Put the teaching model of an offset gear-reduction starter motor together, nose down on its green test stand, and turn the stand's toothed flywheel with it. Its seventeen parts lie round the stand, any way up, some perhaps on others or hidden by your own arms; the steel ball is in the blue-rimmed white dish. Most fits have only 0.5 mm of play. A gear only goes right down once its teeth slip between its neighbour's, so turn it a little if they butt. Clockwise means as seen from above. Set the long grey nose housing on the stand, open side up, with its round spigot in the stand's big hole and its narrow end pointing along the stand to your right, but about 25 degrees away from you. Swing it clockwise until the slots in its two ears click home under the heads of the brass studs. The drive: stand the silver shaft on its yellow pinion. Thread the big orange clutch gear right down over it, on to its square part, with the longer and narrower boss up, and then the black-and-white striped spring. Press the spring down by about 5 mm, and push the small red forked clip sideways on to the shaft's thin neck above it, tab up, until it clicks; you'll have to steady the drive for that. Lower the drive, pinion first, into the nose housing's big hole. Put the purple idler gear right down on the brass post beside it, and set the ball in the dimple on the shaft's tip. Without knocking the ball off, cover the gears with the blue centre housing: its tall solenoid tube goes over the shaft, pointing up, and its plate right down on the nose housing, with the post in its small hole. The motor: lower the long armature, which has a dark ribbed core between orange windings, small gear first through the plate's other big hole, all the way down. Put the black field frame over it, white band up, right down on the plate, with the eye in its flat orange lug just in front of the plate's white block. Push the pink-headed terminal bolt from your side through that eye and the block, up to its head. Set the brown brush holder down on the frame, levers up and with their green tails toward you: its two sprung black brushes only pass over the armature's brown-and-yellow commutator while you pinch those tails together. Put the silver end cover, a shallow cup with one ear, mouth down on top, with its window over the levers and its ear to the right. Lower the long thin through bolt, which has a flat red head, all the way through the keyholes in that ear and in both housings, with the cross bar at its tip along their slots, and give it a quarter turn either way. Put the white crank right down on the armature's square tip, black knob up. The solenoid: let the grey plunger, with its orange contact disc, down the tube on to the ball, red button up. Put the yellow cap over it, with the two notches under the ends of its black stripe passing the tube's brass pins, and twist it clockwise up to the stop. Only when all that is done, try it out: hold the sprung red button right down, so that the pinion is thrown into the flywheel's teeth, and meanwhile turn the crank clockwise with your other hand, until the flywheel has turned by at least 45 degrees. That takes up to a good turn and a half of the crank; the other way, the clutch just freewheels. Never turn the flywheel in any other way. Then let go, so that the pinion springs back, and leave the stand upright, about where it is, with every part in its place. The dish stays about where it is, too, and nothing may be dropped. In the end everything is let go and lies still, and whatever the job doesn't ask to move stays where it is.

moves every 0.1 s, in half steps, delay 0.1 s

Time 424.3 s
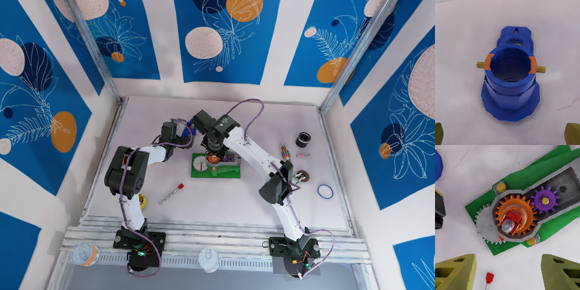C557 R501701376498595531585519450047 L462730417521559578596503471089

R498508500 L511516516490514500500
R498508500 L509516516490514500500
R498508500 L509514516490512500500
R498508500 L509512518492512500500
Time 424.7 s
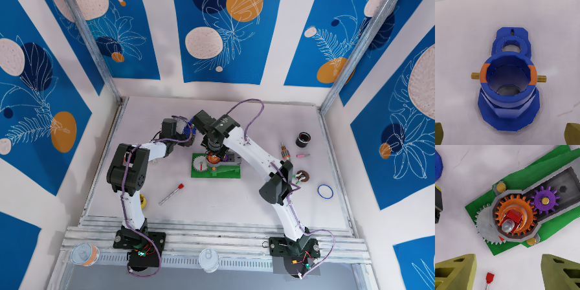C557 R501701376498595531585519450047 L463730420524561575594503467089

R498508500 L507510512492512500500
R498508500 L504512506494510500500
R498508500 L504512502494508500500
R498508500 L504512500494506500500
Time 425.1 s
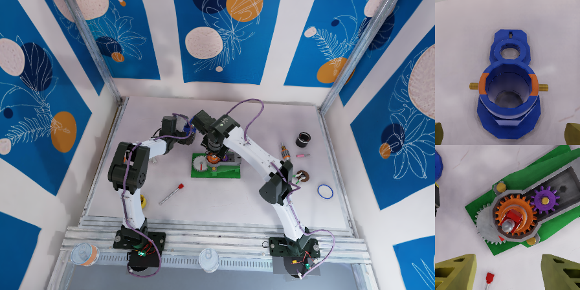C557 R501701376498595531585519450047 L463730422526562574594502465089

R498508500 L504512500496506500500
R500504500 L504510502496506500500
L504506502498506500500
L502504502
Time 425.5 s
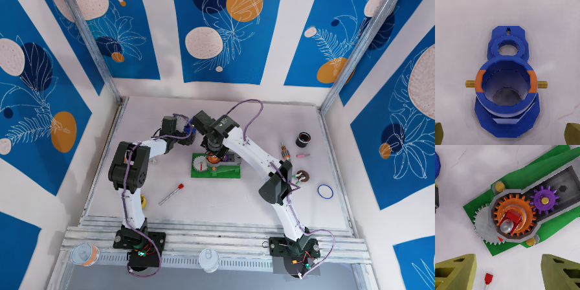C557 R501702376498595531585518450047 L463732421527564572593502463089

hold
hold
hold
hold
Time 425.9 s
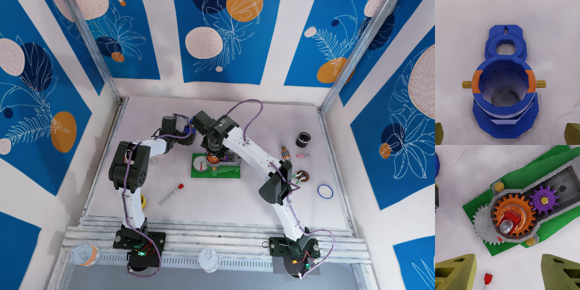C557 R501702376499595531585517450047 L464732422528564572592502462089

hold
L507514516
L515524527
L517530531498500498500
L517526527
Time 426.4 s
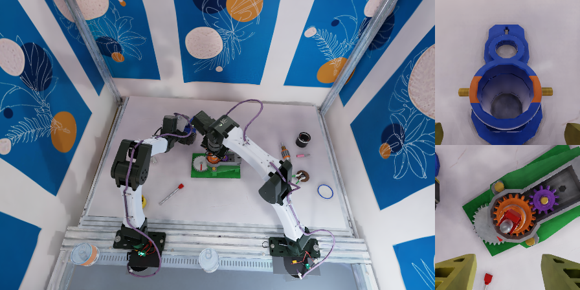C557 R501702376499595531585517450047 L464735424528565571592502462089

L517514523
L517508521
L515506517
L515504515
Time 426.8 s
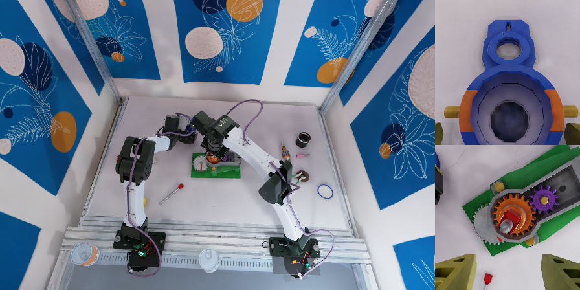C557 R501702376499595531585517450047 L465739428528566570592501462089

L515504513
L517504515
L517504517
L517500515
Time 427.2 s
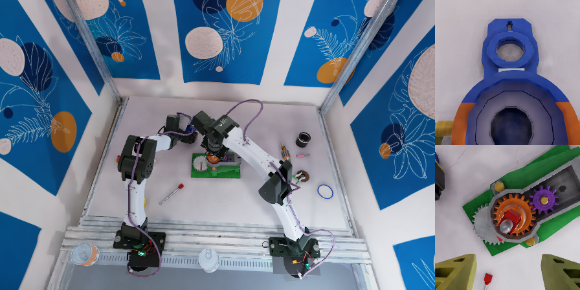C557 R501702376499595531585517450047 L465741430528566570592501462089

L516496509
L514492505
L514492505
L514492505
L514492505
L514492505
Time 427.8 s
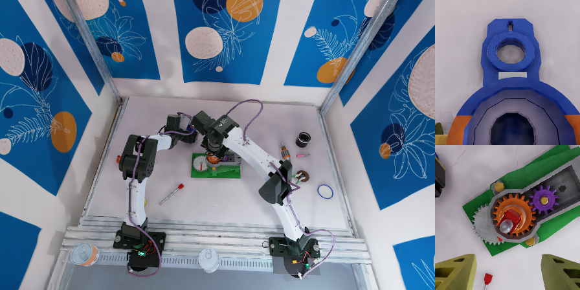C557 R501702376499595531585517450047 L466742431528566570592501462089

L510494504
L502496504
L498498502
L496500502
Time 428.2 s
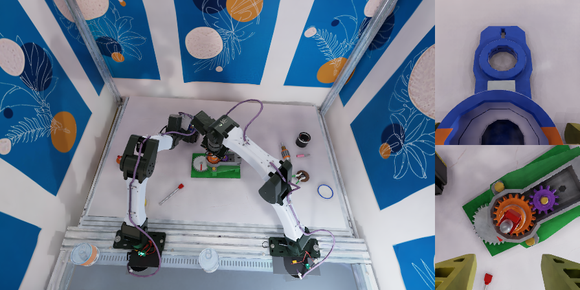C557 R501702376499595531585517450047 L468741431529564571592501461089

L496502500
L496502500
L496502500
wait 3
L498500500500500502460
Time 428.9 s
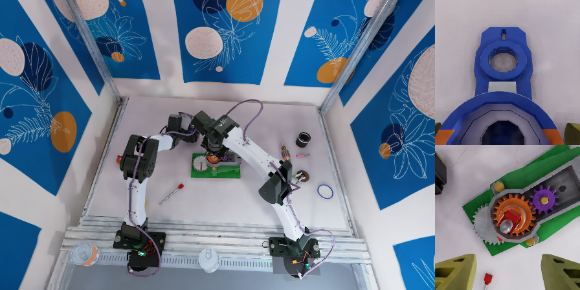C557 R501702376499595531585517450047 L468741431529564571592500462089

L498502498500500502460
L498502498500500502465
L500502498500500500486
L500500498500500500486
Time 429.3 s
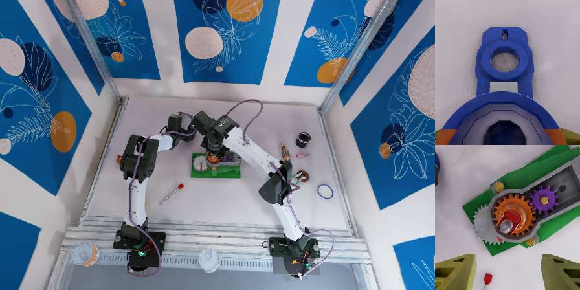C557 R501702376499595531585517450047 L468741431529564571592501462050

L500500498500500500486
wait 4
R494490506516496497500 L500486492494502502490
R488482511532492497500 L501470484490502502490
R492472500542488492500 L515446475486514507490
R494446492550484494500 L531422467486524509490
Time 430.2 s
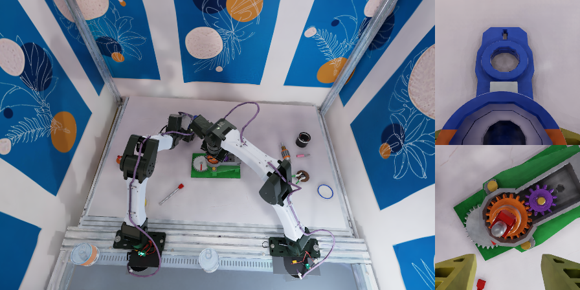C557 R501707375503595532587514452047 L468740431529565570592501462050

R496430498548486498500 L532420464488526509490
R502432500550486498500 L550406460492536504490
R504442498550486494500 L564392461498544502490
R506452498542488492500 L561390469502542500490
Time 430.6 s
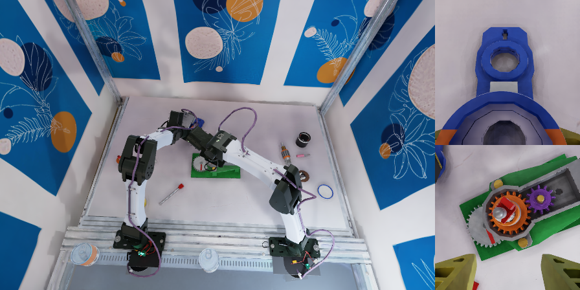C557 R501704370503588547591517462047 L471737427530573561589502454050

R498446496544488494500 L566380463506546498490
R500444496548486494500 L568378455504550496490
R504446496544488494500 L560388455504546496490
R502442494544488494500 L562384449504548494490
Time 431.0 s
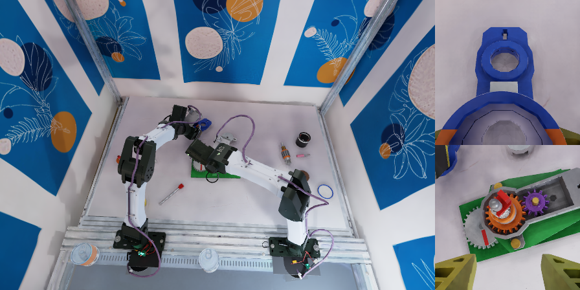C557 R502704365505579561595515473047 L479728423540575552578502437050

R500438496548488496500 L561382439504548494490
R504444494544490494500 L555386439504546494490
R504444492544488494500 L555380433504546492490
R502440492546488494500 L555376427504548490490
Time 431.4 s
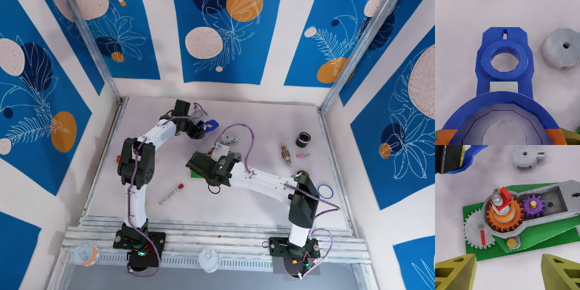C557 R502702361503569572598514483047 L486720417547577543566502425050

R504444490544490494500 L551378426504546490490
R501442486544488494500 L552376418503548488490
R503444482544488494500 L550376410505550486490
R505446482542488494500 L546382410505548486490
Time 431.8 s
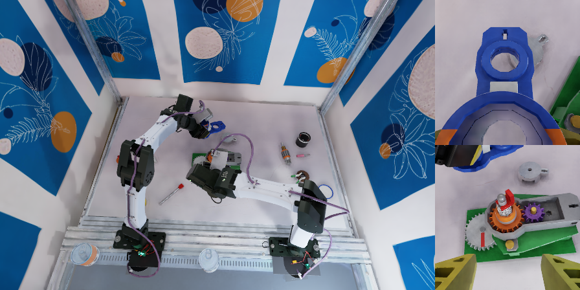C557 R502701357501560580599510492047 L491712411554577535553501415050

R505446478546488494500 L548386404505550484490
R505444476548486494500 L549388398507554482490
R505446482544490496500 L544400408507546480490
R503440488542492498500 L542412404507546480490
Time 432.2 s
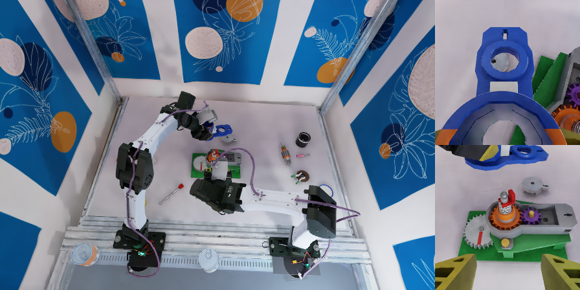C557 R504701351496547588600502504047 L497704402561575524536500407050

R500438492540494500500 L538420406507544480490
R502442490538494500500 L534430406505542480490
R502444492532496503500 L528440413501538482490
R502446498526500507500 L522456419499534482490
